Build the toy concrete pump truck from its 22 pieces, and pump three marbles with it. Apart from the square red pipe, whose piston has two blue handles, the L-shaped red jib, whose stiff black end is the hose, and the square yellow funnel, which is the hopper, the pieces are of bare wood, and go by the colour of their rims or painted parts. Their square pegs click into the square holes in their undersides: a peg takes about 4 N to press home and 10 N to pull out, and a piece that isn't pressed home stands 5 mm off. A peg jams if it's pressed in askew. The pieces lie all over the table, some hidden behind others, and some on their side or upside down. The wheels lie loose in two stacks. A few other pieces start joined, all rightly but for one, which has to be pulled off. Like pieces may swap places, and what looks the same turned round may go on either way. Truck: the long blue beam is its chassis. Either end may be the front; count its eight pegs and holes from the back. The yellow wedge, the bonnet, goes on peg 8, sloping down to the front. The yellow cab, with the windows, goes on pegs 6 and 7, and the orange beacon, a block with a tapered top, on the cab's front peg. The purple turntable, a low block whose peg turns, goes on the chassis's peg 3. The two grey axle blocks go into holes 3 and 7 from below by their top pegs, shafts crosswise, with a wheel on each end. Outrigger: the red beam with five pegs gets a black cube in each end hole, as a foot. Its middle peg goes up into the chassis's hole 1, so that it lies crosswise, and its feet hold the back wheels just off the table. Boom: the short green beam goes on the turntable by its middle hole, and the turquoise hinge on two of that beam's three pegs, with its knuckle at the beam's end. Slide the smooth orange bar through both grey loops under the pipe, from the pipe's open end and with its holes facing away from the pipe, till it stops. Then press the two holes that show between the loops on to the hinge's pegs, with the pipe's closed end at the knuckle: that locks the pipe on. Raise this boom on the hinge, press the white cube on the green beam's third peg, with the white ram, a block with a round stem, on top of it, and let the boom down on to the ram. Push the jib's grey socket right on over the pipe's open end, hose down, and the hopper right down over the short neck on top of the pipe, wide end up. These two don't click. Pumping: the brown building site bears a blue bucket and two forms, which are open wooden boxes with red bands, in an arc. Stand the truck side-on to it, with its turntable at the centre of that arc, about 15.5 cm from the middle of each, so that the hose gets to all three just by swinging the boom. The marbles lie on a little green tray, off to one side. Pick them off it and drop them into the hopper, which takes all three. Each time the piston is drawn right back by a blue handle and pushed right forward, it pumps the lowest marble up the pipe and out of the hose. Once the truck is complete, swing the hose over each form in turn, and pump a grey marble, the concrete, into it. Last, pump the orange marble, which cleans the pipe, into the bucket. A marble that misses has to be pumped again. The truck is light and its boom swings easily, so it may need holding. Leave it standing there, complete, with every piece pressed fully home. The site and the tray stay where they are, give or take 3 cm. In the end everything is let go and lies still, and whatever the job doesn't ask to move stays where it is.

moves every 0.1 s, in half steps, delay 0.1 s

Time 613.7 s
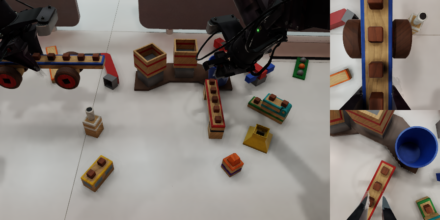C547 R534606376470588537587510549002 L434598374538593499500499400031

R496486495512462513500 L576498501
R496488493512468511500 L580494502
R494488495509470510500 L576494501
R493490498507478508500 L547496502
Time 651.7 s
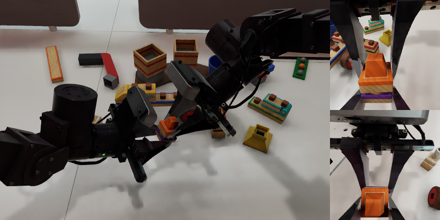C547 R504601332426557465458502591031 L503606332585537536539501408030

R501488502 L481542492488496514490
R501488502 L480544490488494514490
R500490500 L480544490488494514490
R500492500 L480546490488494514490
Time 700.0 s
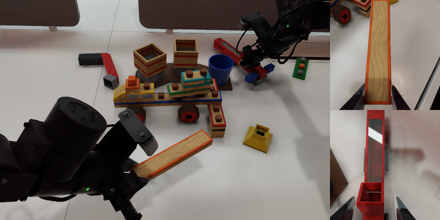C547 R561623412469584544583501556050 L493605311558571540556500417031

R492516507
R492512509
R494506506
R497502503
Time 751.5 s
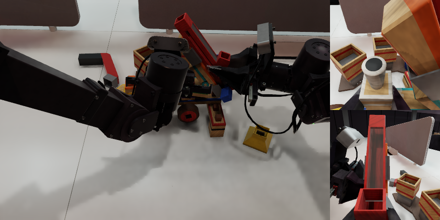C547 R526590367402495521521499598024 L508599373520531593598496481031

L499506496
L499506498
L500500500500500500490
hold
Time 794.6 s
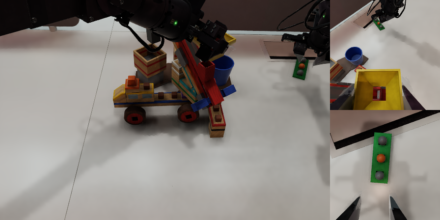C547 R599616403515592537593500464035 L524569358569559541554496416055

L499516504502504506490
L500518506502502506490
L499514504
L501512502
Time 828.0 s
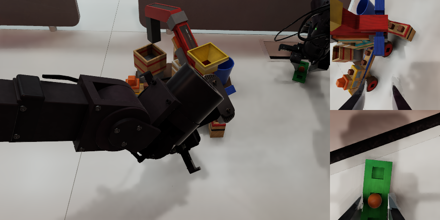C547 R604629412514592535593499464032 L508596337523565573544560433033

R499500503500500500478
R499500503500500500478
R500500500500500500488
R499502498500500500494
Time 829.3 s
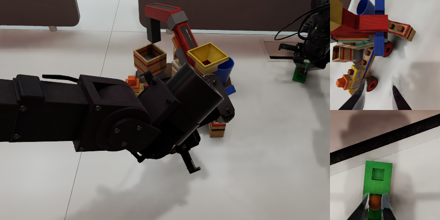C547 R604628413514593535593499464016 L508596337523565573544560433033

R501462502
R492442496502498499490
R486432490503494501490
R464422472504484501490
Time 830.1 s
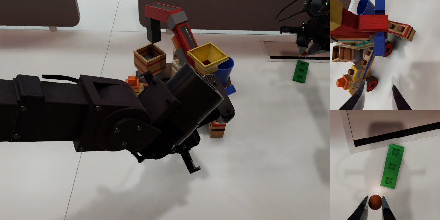C547 R590607401505592540599502483016 L508596337523565573544560433033

R415428449516462503490
R413428450514460504490
R412430448514460504490
R413434444511460503490
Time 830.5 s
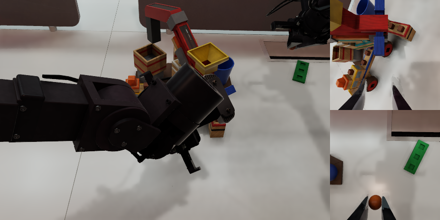C547 R574593391493588547600504507016 L508596337523565573544560433033

R412434442511460503490
R412436442511460503490
R412436440509460503490
R422450447509466503490
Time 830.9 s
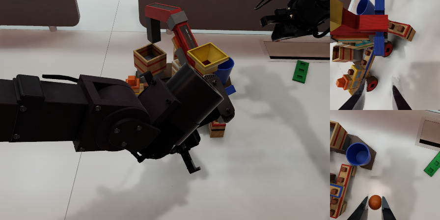C547 R558581380480585549595504532016 L508596337523565573544560433033

R431462455508470504490
R437468461507472502490
R458480473505480503490
R454482473505480503490
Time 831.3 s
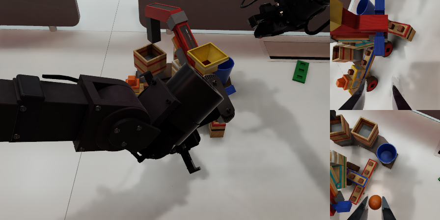C547 R546575372470583548588504548016 L508596337523565573544560433033

R442482470507478502490
R427480462508472504490
R455484477507480502490
R453486479508480504490
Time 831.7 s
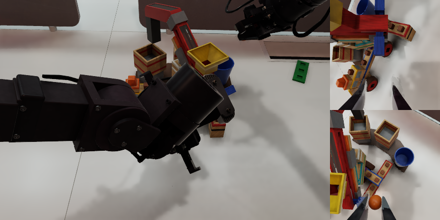C547 R536573366464581546581503559016 L508596337523565573544560433033

R444488476508478504490
R438486471508476504490
R459488482508484504490
R466494486506488505490
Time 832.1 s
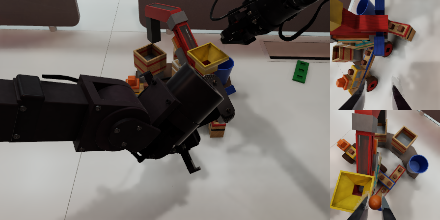C547 R528572362458580543574502567016 L508596337523565573544560433033

R467496488506488505490
R467498488505488503490
R472496490505490503490
R481496493505492503490
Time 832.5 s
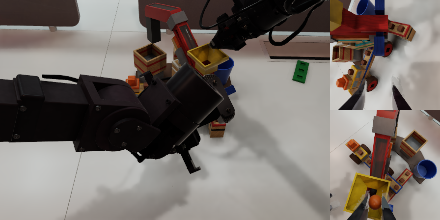C547 R523573359455579542570501572016 L508596337523565573544560433033

R487500498505496503490
R489504499
R489506499
R492506501
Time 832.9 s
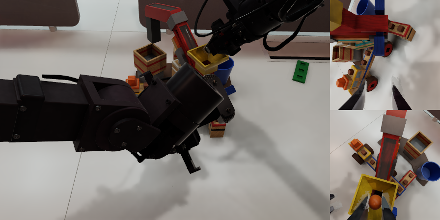C547 R522575358455579541569501573016 L508596337523565573544560433033

R492502501
R492496502
R494492502
R497492503
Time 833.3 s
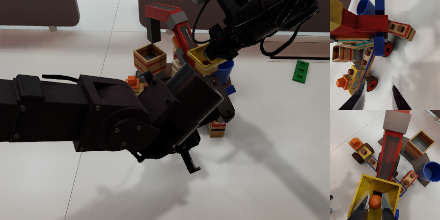C547 R521576358455579542568501573016 L508596337523565573544560433033

R496494501
R496494501
R496494501
R498496501
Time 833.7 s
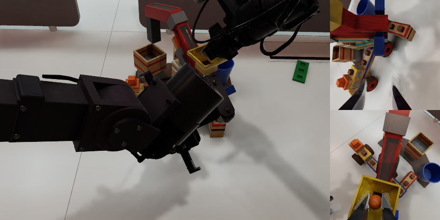C547 R521576358454578543568500573016 L508596337523565573544560433033

hold
hold
R498498501501498502514
R498500501500498500512
R500500500500500500508
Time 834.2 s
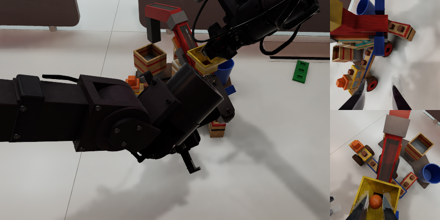C547 R520576358454578543568501573026 L508596337523565573544560433033

hold
hold
hold
hold
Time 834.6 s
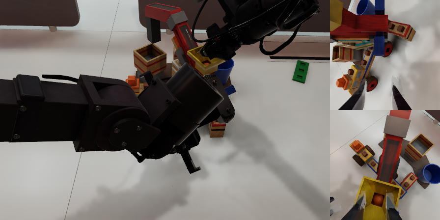C547 R520576358454578543568501573026 L508596337523565573544560433033

hold
R509488501
R518474503
R542476506501498504500
R563486507502494506500
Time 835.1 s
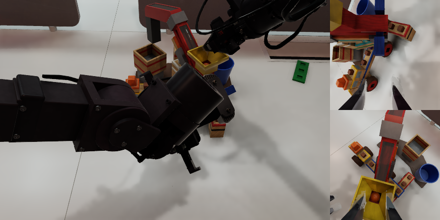C547 R524572359453577544569501573026 L508596337523565573544560433033

R559494507504492505500
R554504506504490505500 L509502508
R557510509504488507500 L517506515
R567510514507490510500 L523506520498500501500
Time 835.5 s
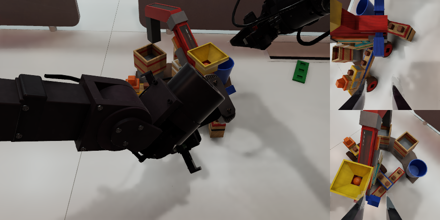C547 R538572362449574544567502574026 L509596338523565573544560433033

R538504509506492506500 L517502514
R536502507506490506500 L522504516
R551506509507488510500 L529510524497502499500
R569510512509490510500 L535510531
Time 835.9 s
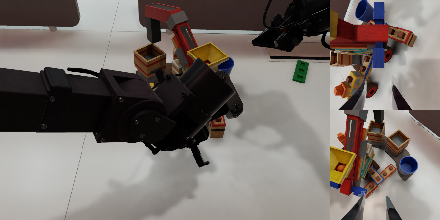C547 R549573364444570545564503576026 L513598341522566572544559432033

R538506507506490506500 L526504521497502499500
R529502505506490506500 L516502512
R531504505504492507500 L511504507
R536508507504494507500 L509506508
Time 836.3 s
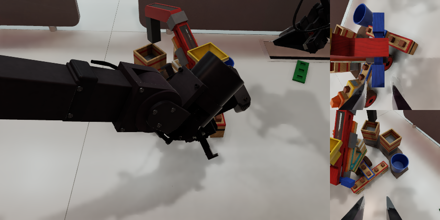C547 R558574366441566546562501578026 L516599344522566571544559432033

R526510502502492506500 L509504508
R520508502500492506500 L509502508
R515508500499494504500 L508502506
R511504501501494504500 L508502504
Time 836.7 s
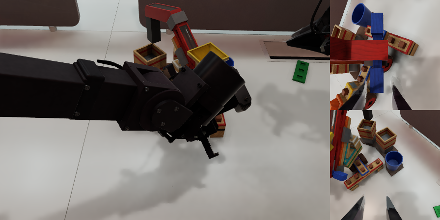C547 R563575367438564546560501580026 L517599346522567571543559432033

R510502499501494504500 L508500504
R506502498499496504500 L508500504
L509502508
R495502497 L509506510
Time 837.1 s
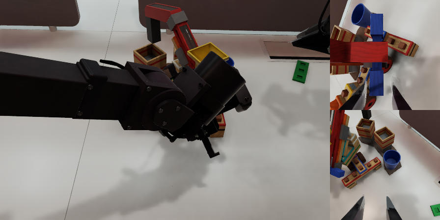C547 R565575367437563546560501580026 L517600346522567571543559432033

R495502497 L509506510
R495502497 L508502506
R496502499 L508498504
L507498502499500498467
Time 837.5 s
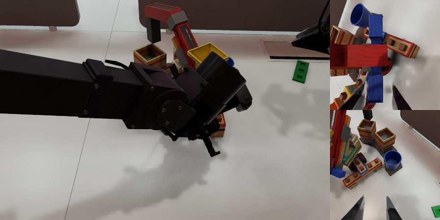C547 R565575367436562545559502581026 L518601347522567571543559432033

L504500501500500500467
L504500501500500500482
L503502501500500500485
L503502501500500500485
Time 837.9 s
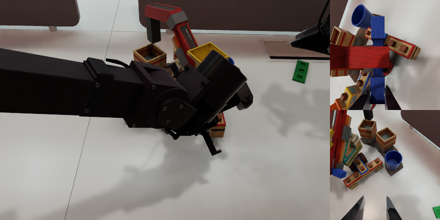C547 R565575367436562545559502581026 L518600348522566572544559432016

L502502499500502500485
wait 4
L504500501499496498490
L506502500498492501490
L508502499498490501490
L506504498498490501490
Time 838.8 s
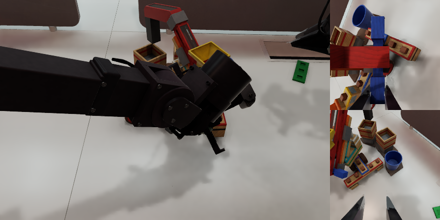C547 R565575367436562545559502581026 L520600348520566572547559434016

L506504498498490501490
L505504496498490501490
L500500500498494501490
L495498504
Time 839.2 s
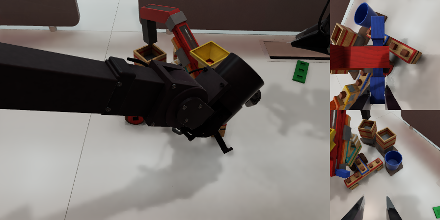C547 R565575367436562545559502581026 L521600348516566574551559437016

L491494505
L492492507
L490490509
L488488510
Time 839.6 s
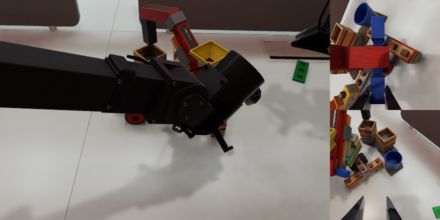C547 R565575367436562545559502581026 L521600349517567572550558435016

L485486513
L483484514
L482484516
L480482517
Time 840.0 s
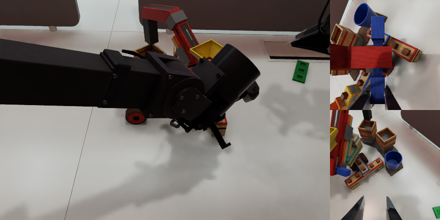C547 R565575367436562545559502581026 L520599350518568572549557434016

L482482516
L482482516
L482482516
L482482516
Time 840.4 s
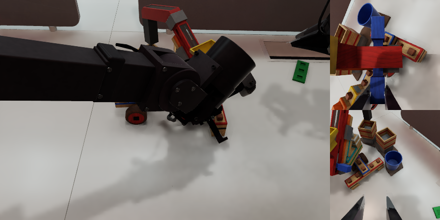C547 R565575367436562545559502581026 L519597352518568572549557434016

L482482516
L481482514
L481484514
L481484514503496501490
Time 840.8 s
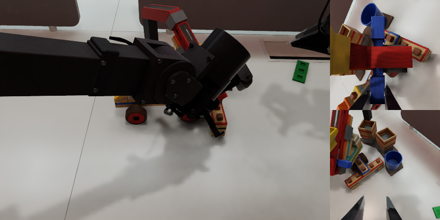C547 R565575367436562545559502581026 L517596353518568572549557434016

L482482516503494501490
L480482517503494503490
L480480517503494503490
L480480517503496503490
